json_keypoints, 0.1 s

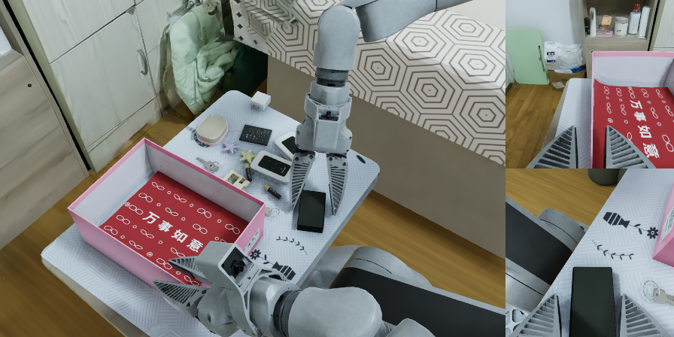R 408 -52 24, -24 44 -87, 88 48 0, 70. L 494 251 104, 85 7 -53, 8 -100 0, 33. Camera 191 442 787, 37 -50 -78, -80 -60 0
{"right": {"points": [437.2, -104.5, 127.7, 368.8, -73.6, 23.9, 447.9, -30.7, 23.6]}, "left": {"points": [392.3, 242.2, 167.0, 496.2, 224.5, 103.9, 491.9, 276.9, 103.9]}}

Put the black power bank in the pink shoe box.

{"right": {"points": [437.8, -101.0, 126.1, 370.2, -70.0, 21.8, 448.9, -27.1, 22.1]}, "left": {"points": [394.2, 241.5, 164.0, 498.2, 222.5, 101.1, 493.9, 276.6, 101.0]}}
